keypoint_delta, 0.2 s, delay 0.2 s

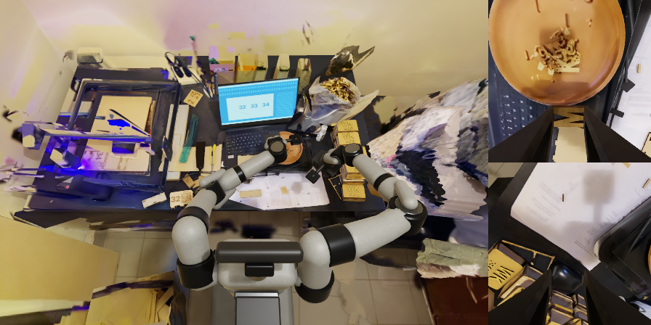R 314 1073 520, 0 100 3, -70 -2 71, 31. L 126 1092 635, 12 96 26, 20 23 -95, 29. Camera 1218, -1 88 47, 100 1 0

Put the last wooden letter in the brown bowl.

R500500500503500497497500503 L556539517504489539516500484
